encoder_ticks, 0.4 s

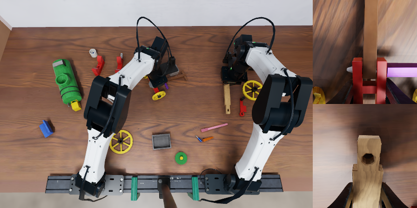R joints -5 130 98 -59 0 -1, 426 -294 36, 0 0 -100, -7 -100 0, 23. L joints -24 136 107 -51 11 40, 435 13 36, 9 -22 -97, -92 -40 1, 29. Camera 56 27 794, 34 0 -94, 0 -100 0
1994,3523,3163,1382,2051,2033,23,1772,3598,3266,1470,2168,2501,29

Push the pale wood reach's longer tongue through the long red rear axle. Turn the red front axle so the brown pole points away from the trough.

1994,3523,3164,1379,2051,2033,8,1760,3574,3228,1522,2123,2279,13
